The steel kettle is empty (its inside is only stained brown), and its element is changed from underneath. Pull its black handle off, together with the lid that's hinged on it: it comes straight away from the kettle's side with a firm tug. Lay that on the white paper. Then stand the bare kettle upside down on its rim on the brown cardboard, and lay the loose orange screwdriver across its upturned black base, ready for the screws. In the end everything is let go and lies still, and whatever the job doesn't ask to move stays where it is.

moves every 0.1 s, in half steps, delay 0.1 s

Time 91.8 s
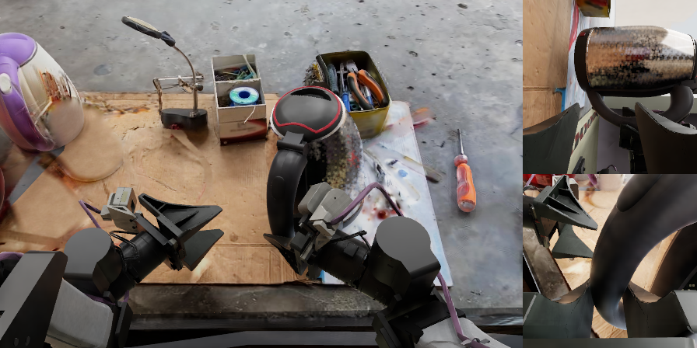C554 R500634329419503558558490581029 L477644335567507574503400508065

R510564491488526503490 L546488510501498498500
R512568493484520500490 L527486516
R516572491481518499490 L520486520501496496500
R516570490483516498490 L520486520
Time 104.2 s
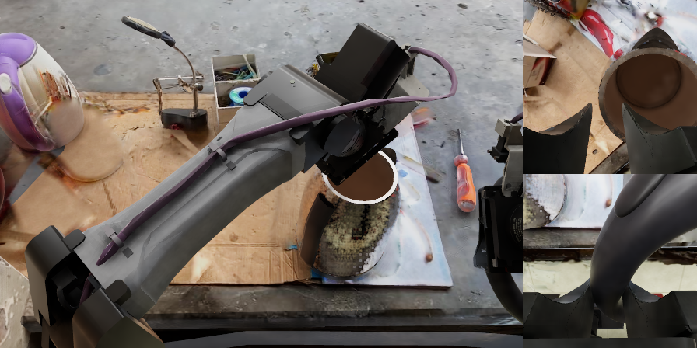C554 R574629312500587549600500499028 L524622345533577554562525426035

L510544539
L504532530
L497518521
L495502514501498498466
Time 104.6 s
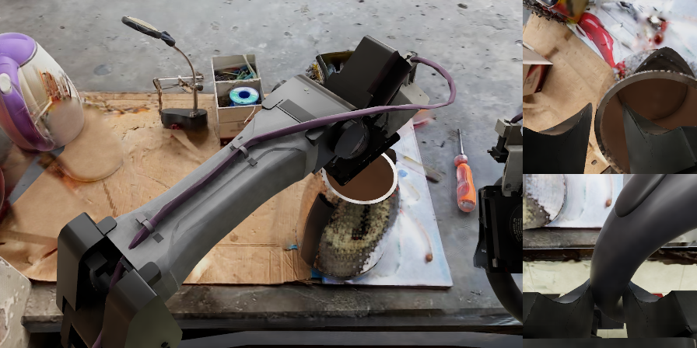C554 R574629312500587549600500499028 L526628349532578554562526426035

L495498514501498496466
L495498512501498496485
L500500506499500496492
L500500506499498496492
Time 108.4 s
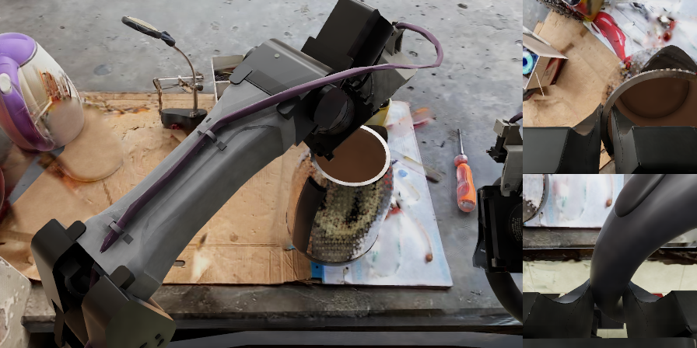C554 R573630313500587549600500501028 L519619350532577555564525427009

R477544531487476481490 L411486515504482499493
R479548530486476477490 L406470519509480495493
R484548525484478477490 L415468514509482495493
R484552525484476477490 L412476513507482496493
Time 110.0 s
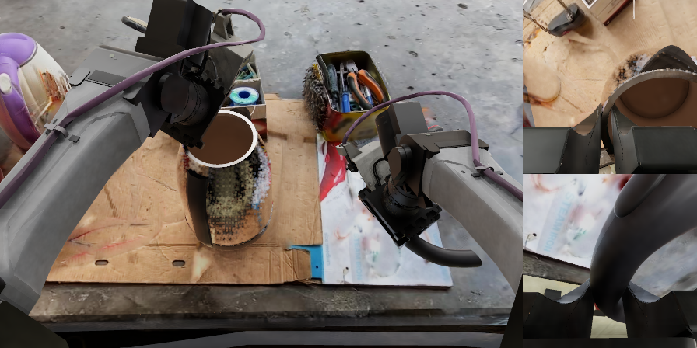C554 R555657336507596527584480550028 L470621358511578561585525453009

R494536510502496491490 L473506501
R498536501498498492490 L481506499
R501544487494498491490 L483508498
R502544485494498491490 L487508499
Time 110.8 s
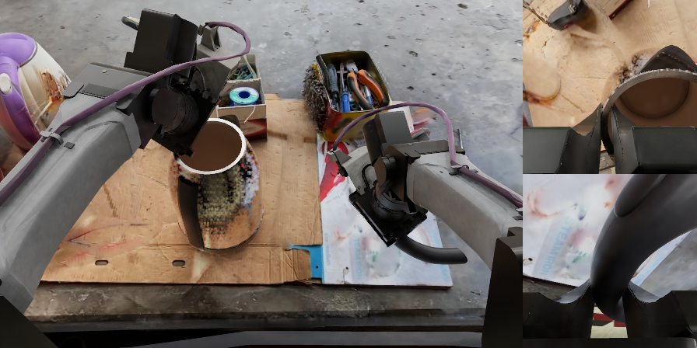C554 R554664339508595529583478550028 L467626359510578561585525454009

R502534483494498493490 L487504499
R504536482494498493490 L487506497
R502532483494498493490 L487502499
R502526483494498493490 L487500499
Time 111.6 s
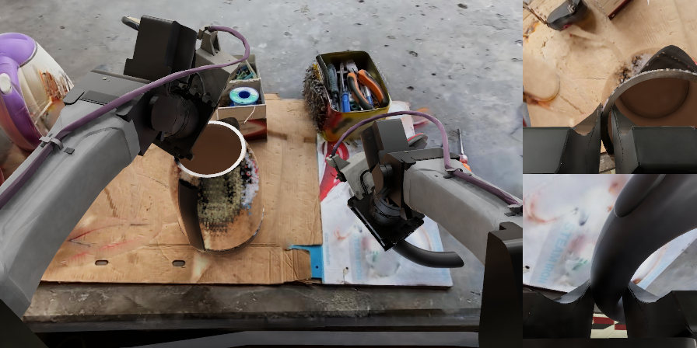C554 R554668339508595529583478551028 L467628358511577562585525454009

R503512487496498493490 L490502501
R504506493 L492502502
R503504497 L492502502
L494502502
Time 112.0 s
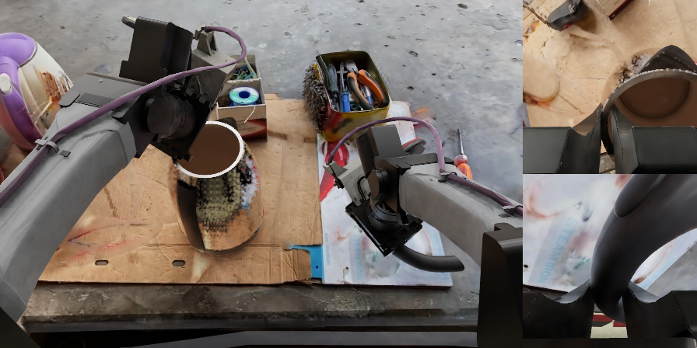C554 R554669338511596528582476552028 L466627358511577563586524455009

L494502502
L497502503
hold
L496502501
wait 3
R500500500501500502533 L498502501501498502529
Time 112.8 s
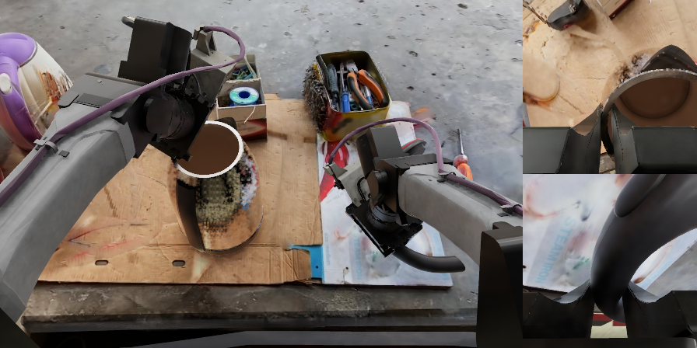C554 R554669337511596527582476552028 L466627358511577563586524455009

R500500500501500502533 L498502501501498502529
R499500498498500501522 L497506495497498503521
L500512492492500502500
L502514493492500502500
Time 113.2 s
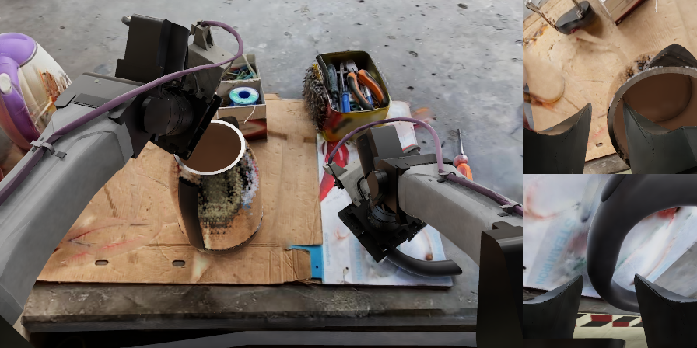C554 R554669338511595528582475552060 L466626359510575565586526457036

L505512495
L506510498
L506508500
L506508500
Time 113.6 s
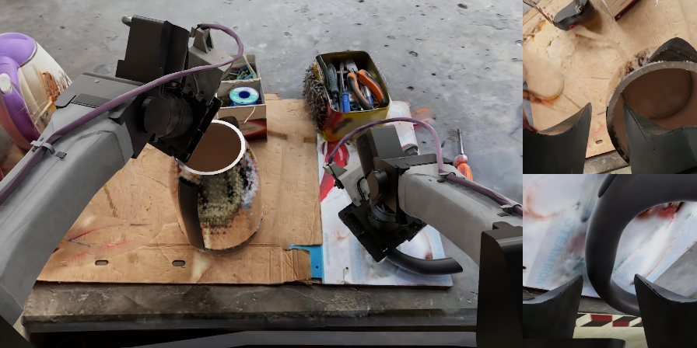C554 R554669338511596527582476552060 L465627358509576564586526456036

R498470501 L503488487
R499440502 L499470473
R493416514507498504500 L497450464
R485404529515496508500 L497432457505500497500
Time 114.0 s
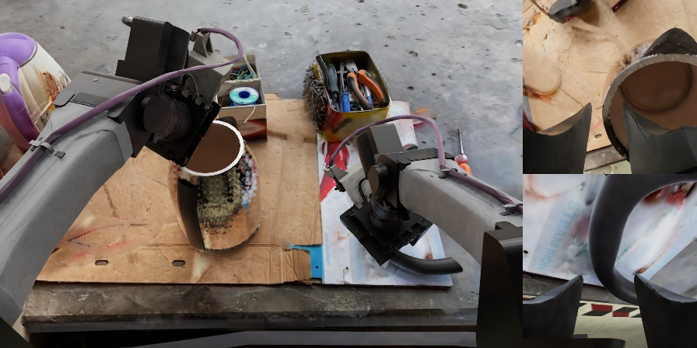C554 R554667335512597521582478553060 L464627356509579561586525455036

R468412529517486518527 L494416456511502495500
R455424533517478526527 L493410456513502494500
R440440531516470535515 L484422457518508497540
R429450529513464540500 L479432460520516499540
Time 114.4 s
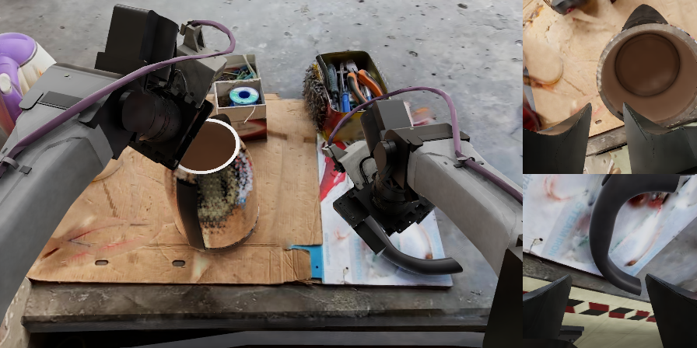C554 R551657338505597525580481557087 L463618349509578561586525455045

R425456528513460542500 L469448461525528502524
R421460529514458544500 L459472463526536505500
R423468529512458546500 L461492469527542509500
R423474531513458548500 L468502471530546511500
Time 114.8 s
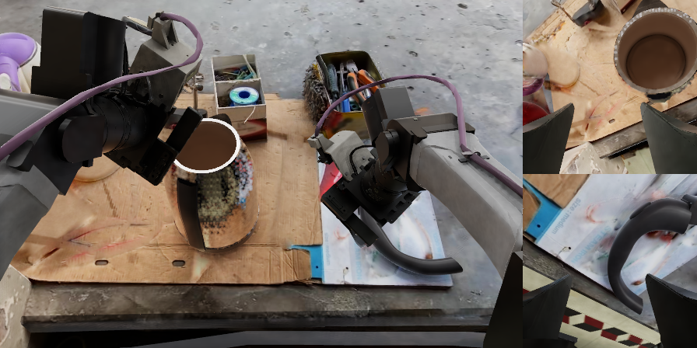C554 R540654342479595525570496572087 L455609343516567572580534451078

R424484535513458548500 L475514476532548512500
R427496536511458549500 L482522478533550514500
R435502534509458549500 L487536483532550518500
R439504535510460551500 L490546486534548518500
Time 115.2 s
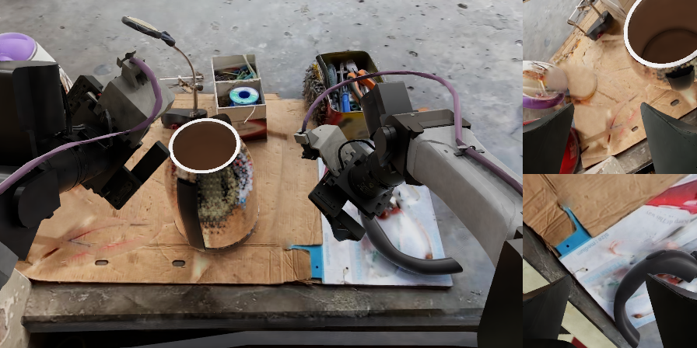C554 R530655345458588522556506583087 L448611340524556579570547446078

R439500537511460551500 L493560489534548520500
R439498537512460553500 L497568488534546520500
R439494535514462554500 L503574489532546520500
R438492533516462554500 L507578488532546520500
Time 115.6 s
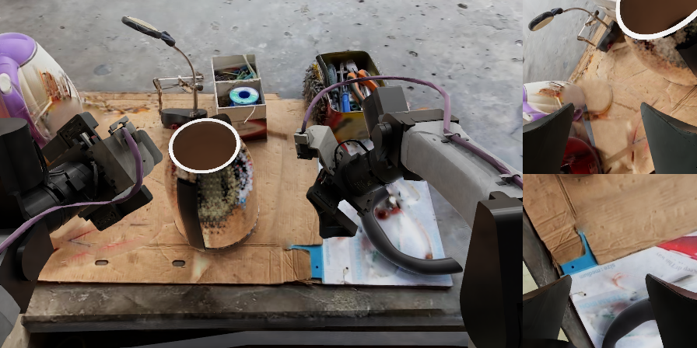C554 R522659349436576512537517591087 L443621341534542584554564446078

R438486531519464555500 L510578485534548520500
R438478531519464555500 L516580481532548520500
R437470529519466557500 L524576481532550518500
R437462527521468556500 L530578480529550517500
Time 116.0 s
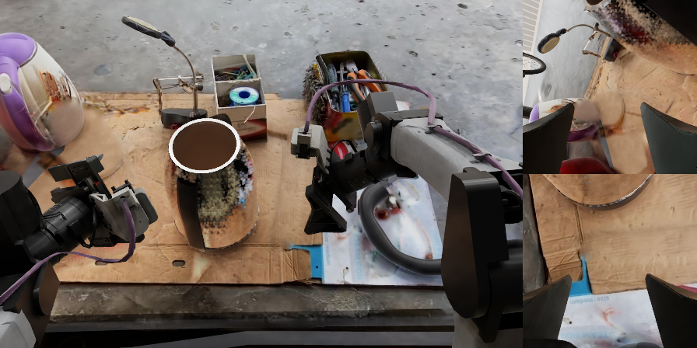C554 R513661352420559502516519597087 L441632341545529584536580453078

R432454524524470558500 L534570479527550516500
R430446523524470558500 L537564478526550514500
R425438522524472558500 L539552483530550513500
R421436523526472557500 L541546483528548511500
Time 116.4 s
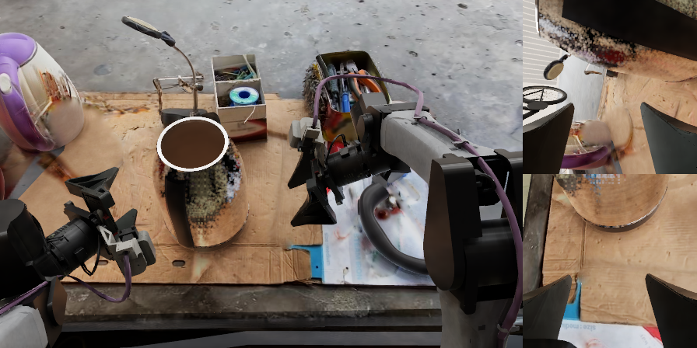C554 R505658355408539492498515599087 L442641342559520578519591462078

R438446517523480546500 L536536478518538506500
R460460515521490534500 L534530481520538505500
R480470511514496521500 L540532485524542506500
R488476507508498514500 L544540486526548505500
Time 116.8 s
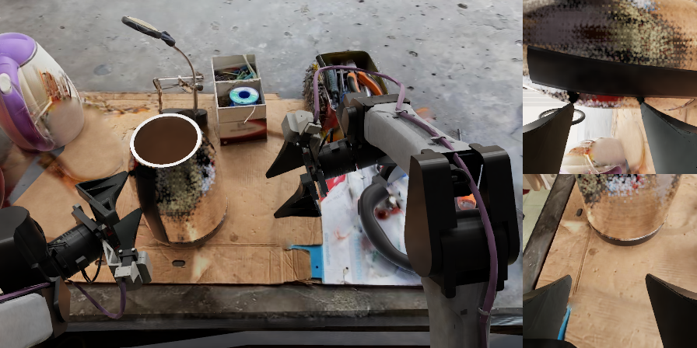C554 R497653356404523485486505599087 L444646344571513569507597475078

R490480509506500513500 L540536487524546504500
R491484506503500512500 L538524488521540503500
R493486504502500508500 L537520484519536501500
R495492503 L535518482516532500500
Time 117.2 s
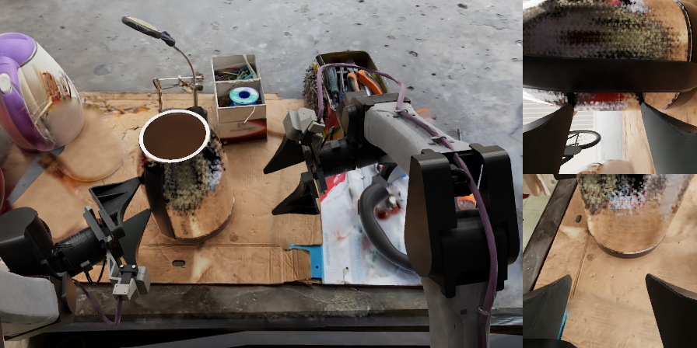C554 R496651357403520485486503599087 L446651346579509560500599485079

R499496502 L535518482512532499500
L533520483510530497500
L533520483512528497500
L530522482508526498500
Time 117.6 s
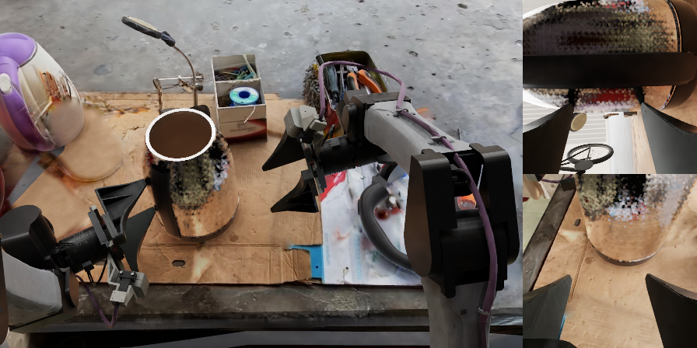C554 R496649357403518486486502599087 L448653347584506553497600495079

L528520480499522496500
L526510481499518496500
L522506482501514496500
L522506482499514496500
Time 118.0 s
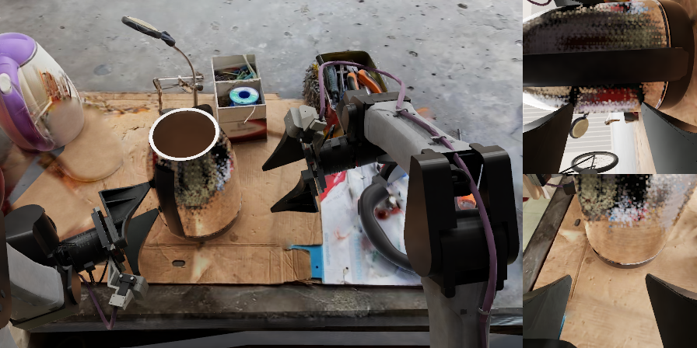C554 R496650357403518486486502599087 L448654347587504550496600498079

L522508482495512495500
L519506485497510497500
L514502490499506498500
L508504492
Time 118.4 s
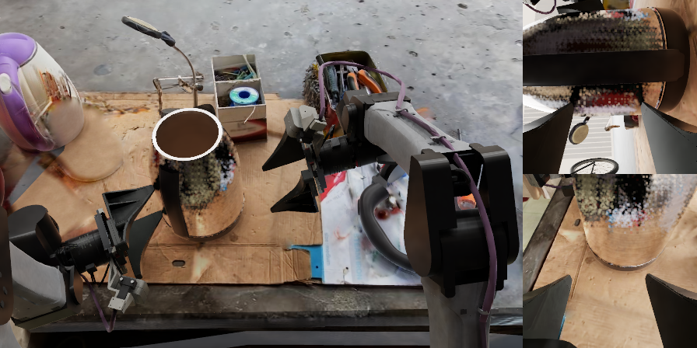C554 R496650357403518486486502599087 L450655345589504546497600498079

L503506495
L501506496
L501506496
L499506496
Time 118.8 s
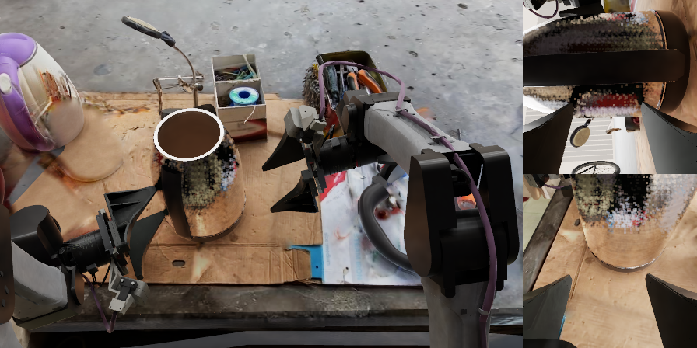C554 R496650357403518486486502599087 L451655345589503545497600498079

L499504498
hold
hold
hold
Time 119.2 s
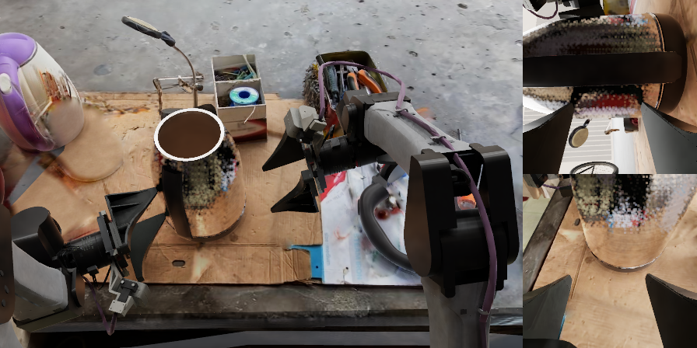C554 R496650357403519486486502599087 L452655344590503544498600497079

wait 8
R488500509500498500500 L488500509500494500500
R477502521499494498500 L482502517500488500500
R467502525499492498500 L473502524498484501500
R464504526499492498500 L468500527496480499500
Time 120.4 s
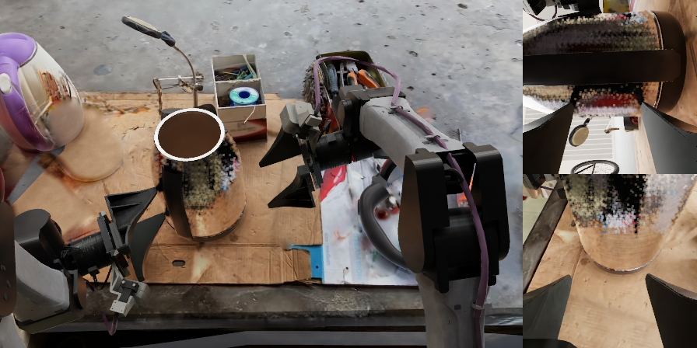C554 R493650360403519484484501599087 L451656345589503546498600497079

R466504528499492498500 L465496530501480502500
R470502527499492498500 L463496531502478501500
R480504518 L465494526502482501500
R481504507 L481492522502486501500
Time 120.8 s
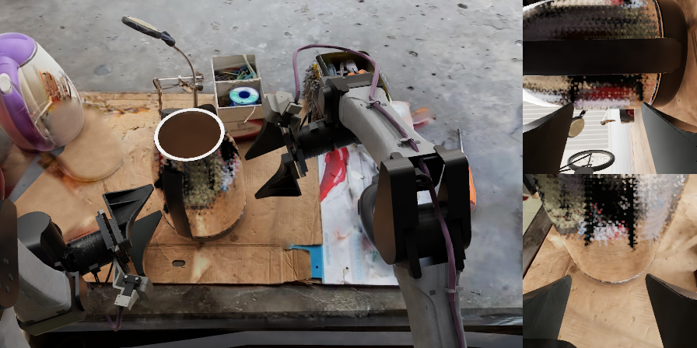C554 R487651365404520479479502598087 L449657347585504552499600495079

R483500498 L493490520502490501500
R482496494 L501488518505492503500
R484496486493500498500 L506490515505494503500
R486488485493502498500 L506490515507494502500
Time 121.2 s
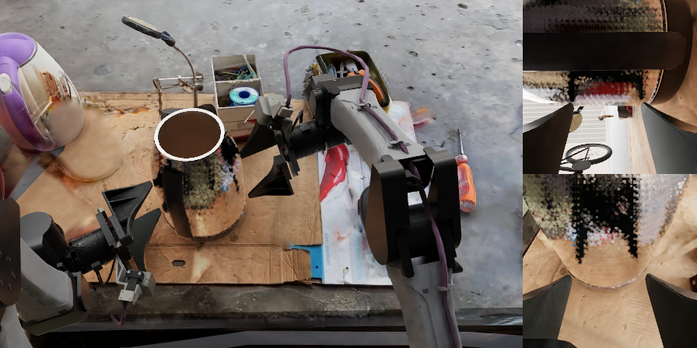C554 R484652366404520478478499597087 L449657349584504554499600494079

R486482485493502498500 L506492515505494503500
R492470486493502498500 L505494511
R491458488498502499491 L509492510
R489456490502502501491 L512490507
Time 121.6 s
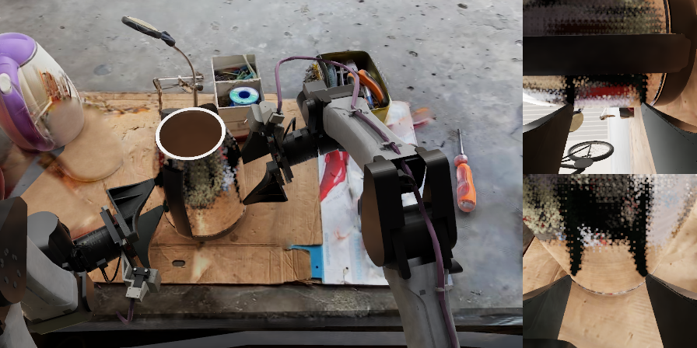C554 R482656365405521478478503597084 L450657350582504557498600495079

R491456490501502502495 L512490505
R490456486 L511490503
R490456486 L513490501504504501500
R490456486 L512490499504506501500
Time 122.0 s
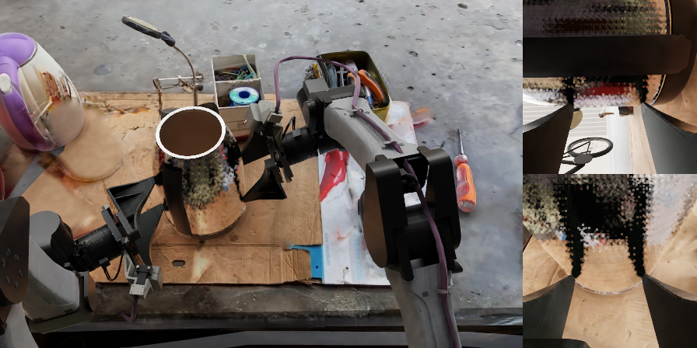C554 R482656365405522479479503598079 L450657351581505558498600494079

R490456486 L512490499504506501500
R490456486 L512490499504506501500
R491458488 L512490499504506501500
R487460489502498508500 L510490499504504501500
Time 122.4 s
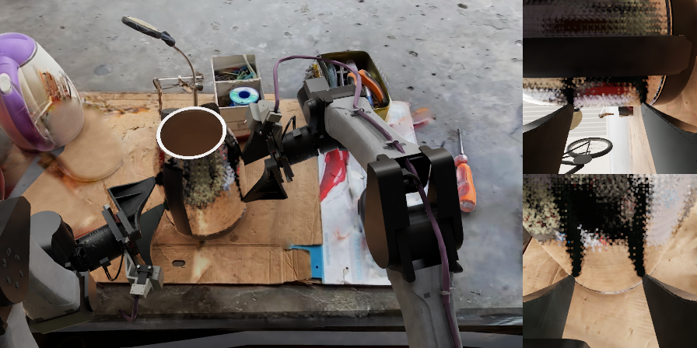C554 R483656365405525480480504598079 L450657351581505558498600494079

R485464492503496510500 L508490500504504501500
R485468492501496512500 L506492498
R484470496503496512500 L504492499
R484472496503496512500 L504492499
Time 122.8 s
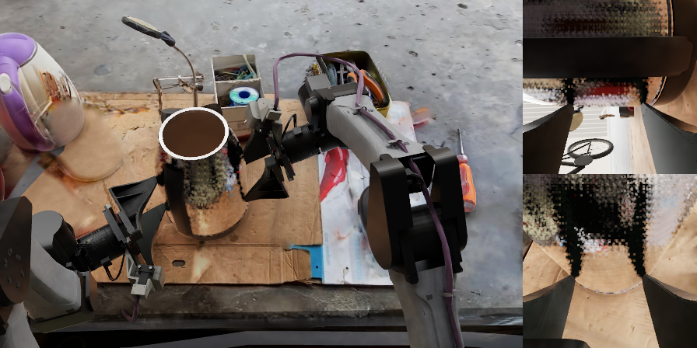C554 R483655365405525480481505598079 L451657351582504558498600495079

R484472496503496512500 L504492499
R484472496503496512500 L504494499
R484472496503496510500 L504492499
R484474496505496509500 L502494499
R485474498505496509500 L502494501
R485474498505496509500 L502494501
R485476498505496509500 L502494499
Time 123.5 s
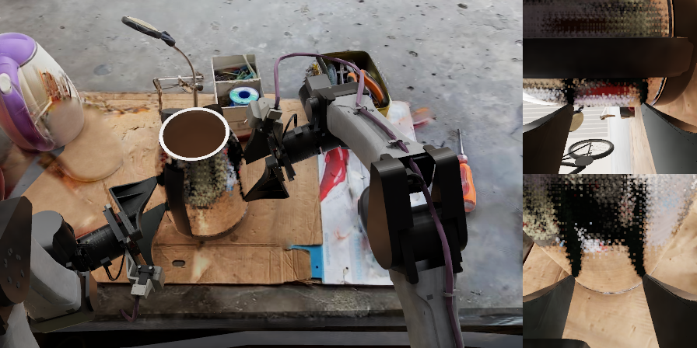C554 R483655365405525480481506598079 L451657351582504558498600495079

R485476498506496509500 L502494499
R485482498506496509500 L502494501
R485482498504496507500 L502494501
R487482497504496507500 L502494501
R487482497504496507500 L502494499
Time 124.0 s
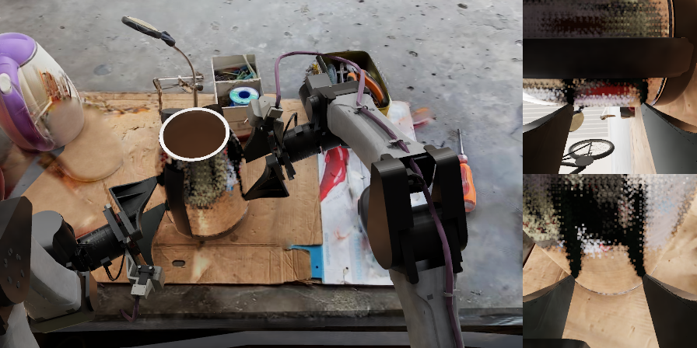C554 R483654365405524480481505598079 L451657351582504558498600495079

R487486497504498507500 L502494499
R487488497502498508500 L502494499
R486488493500498506500 L502494499
R490494492 L506494498
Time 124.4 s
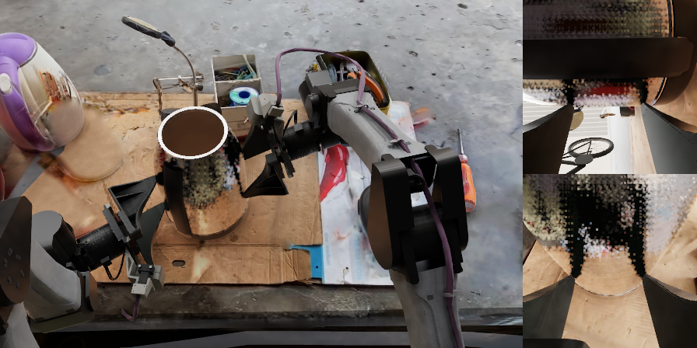C554 R483652365405523480480502598080 L450657351581504558498600495079

R490496492 L506494498
R490494492 L506494498
R490496492 L506494498
R490496492 L506494498
R490496492 L506494498
R490496492 L506494498
R490494492 L506494498
R490496492 L506494498
R490494492 L506494498
R474496488 L521488501
R459496484 L536480505
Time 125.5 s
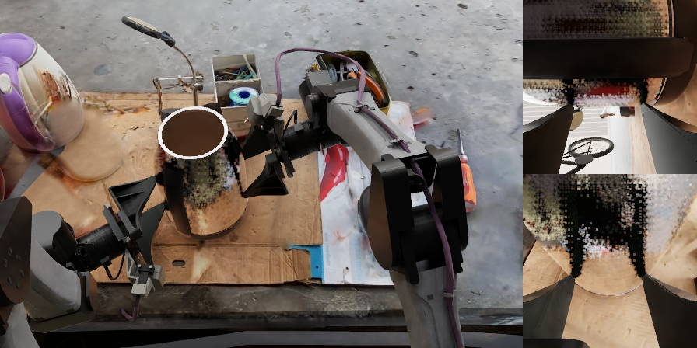C554 R483652365405523480480501598080 L450657351581504559498600495079

R457486478492498502500 L544456503504506501500
R457476470485496500500 L555436496504514501500
R463462448485494500500 L560418469504520501500
R469454430488492503500 L567402447508522500500
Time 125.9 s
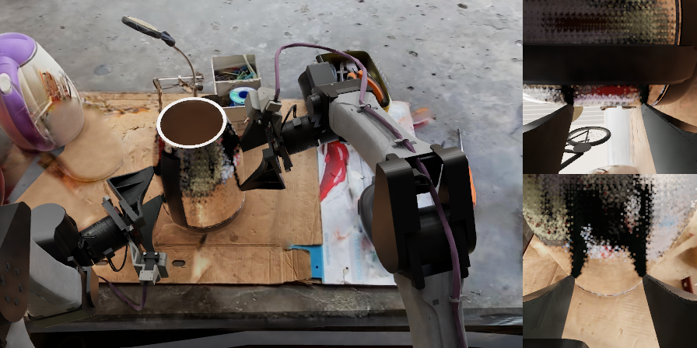C554 R482648367404523484484499599080 L450653354575507565499600491079

R471456423475494500500 L568406438498530494500
R470468427459496501500 L567420441482534488500
R469484432442498499500 L566434445471538483500
R469484438438498500500 L567432447468542480500
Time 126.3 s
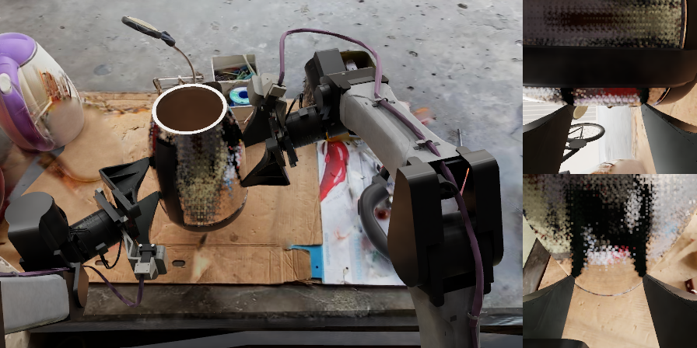C554 R484639361404523485487507599080 L451643349574512566501598481079

R470476444438500502500 L568422451471544477500
R468466451441500505500 L568410453476544473500
R468466457441500505500 L567408455480544470500
R468472459439498504500 L569412455478544464500
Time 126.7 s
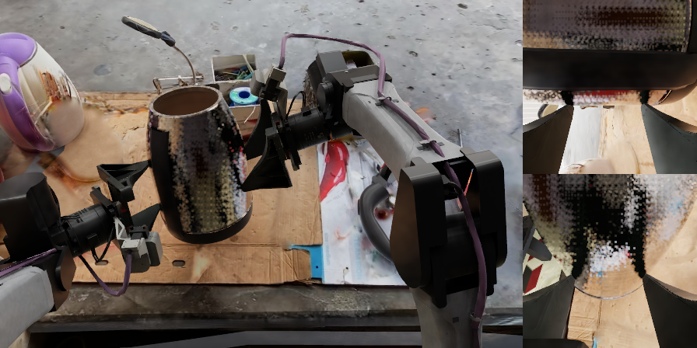C554 R485637357404521485493533594080 L452641345575523561510588454079

R467480463437498504500 L567414457478542463500
R465488468436500507500 L563418458475540461500
R459500472431500506500 L560424461473538460500
R459506472427498505500 L559424466474536457500
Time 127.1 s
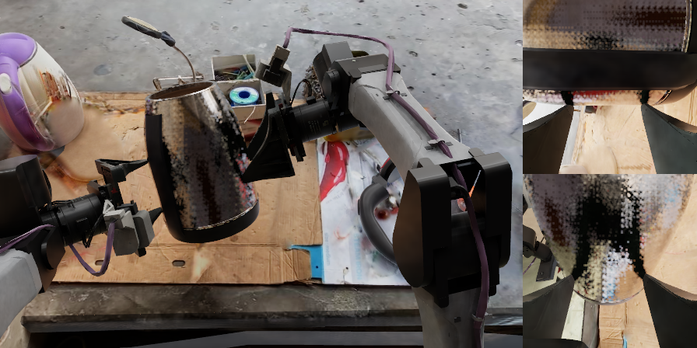C554 R486632356403519486498553585080 L453638342579527555519575437079

R462512475426498503500 L562426467473536453500
R459518480424498504500 L559426472471534452500
R459532480418498501500 L555432473468532451500
R457538478414498502500 L551432474468530451500
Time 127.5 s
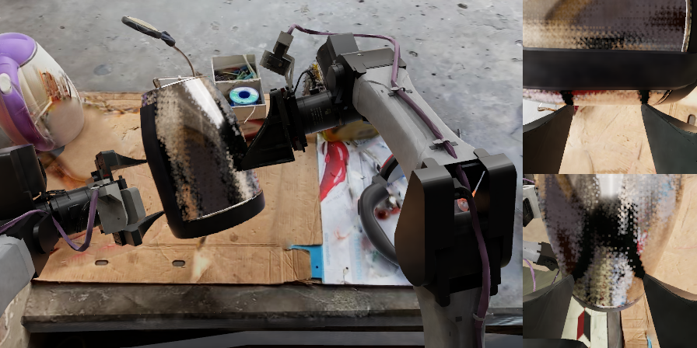C554 R487628356402518489505571570080 L455636341582526551531554422079

R455538477413498500500 L550428476468528451500
R455540473409496500500 L548424477468526451500
R456546468406496496500 L548424477466526449500
R451550470406496496500 L542424480466522451500
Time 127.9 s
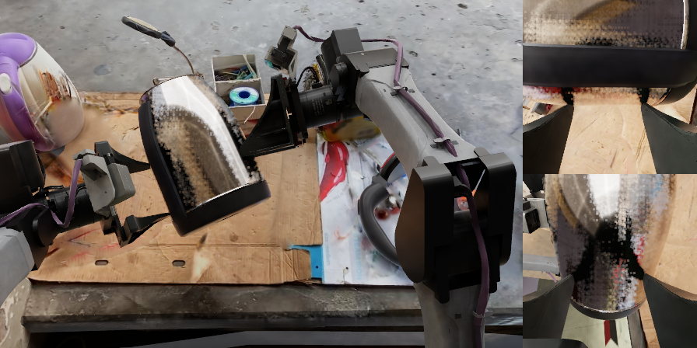C554 R488627358402517492510583556081 L457635339585522548540533414079

R446554467405494494500 L535428484465518455500
R442564460400492489500 L530438482461516456500
R437574457399490486500 L526452483456512460500
R431580458402490481500 L523466486449508464500
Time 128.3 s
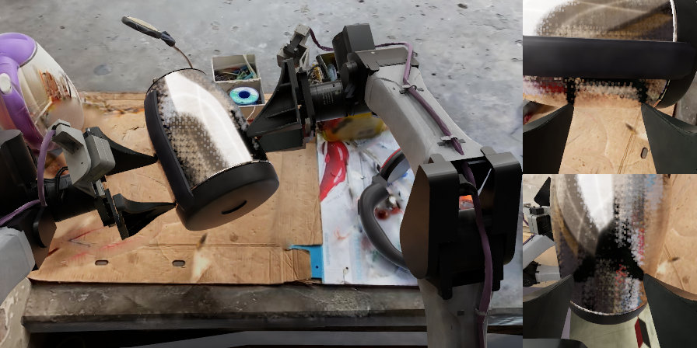C554 R491625359401513494510594533081 L459627339590510543542512410080

R428582461407490477500 L520478490444502467500
R428578463410490474500 L519484495442500470500
R429578465414490471500 L520488499442498470500
R429578467417492468500 L521494501442496470500
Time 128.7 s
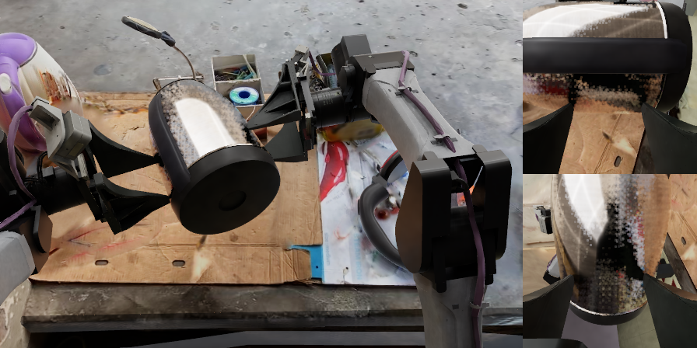C554 R491626358401512492512599501081 L459622337591503540540485410079

R430578469419492468500 L522500505440494468500
R432576469418494464500 L522502506438494469500
R433576472416496464500 L522504513435496468500
R436572476418498464500 L525502516437496467500
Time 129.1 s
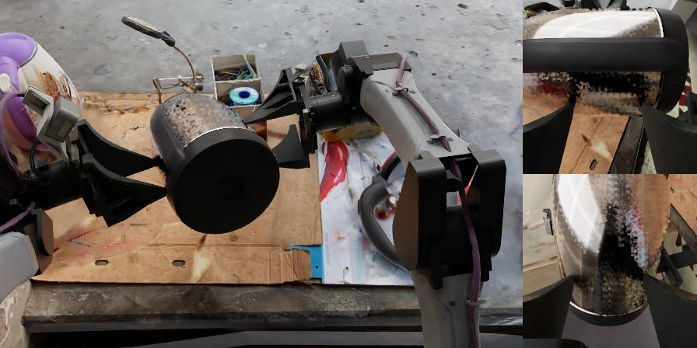C554 R491627356402516492518595475081 L458620338591501541538461416079

R438570477418498464500 L526502520437496467500
R440564477417500466500 L527498524437498465500
R443560482419502470500 L529496530441500466500
R446556485420504472500 L530494535441500466500
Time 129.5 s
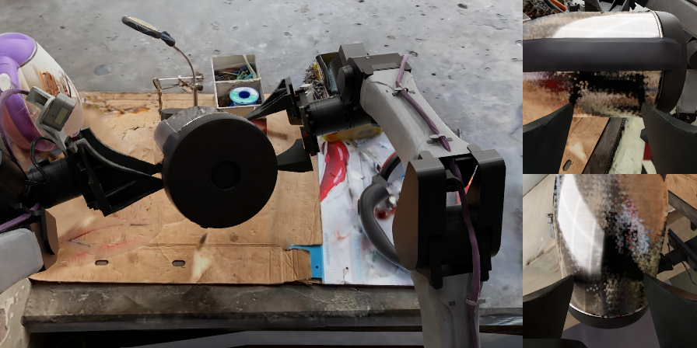C554 R492629356404526492526583450081 L458621339590499543532437430079

R448554485420506472500 L533492537441500466500
R451552486420508472500 L535494536441500466500
R453548486420508472500 L536496536444502467500
R457546485422510471500 L540496535444504467500
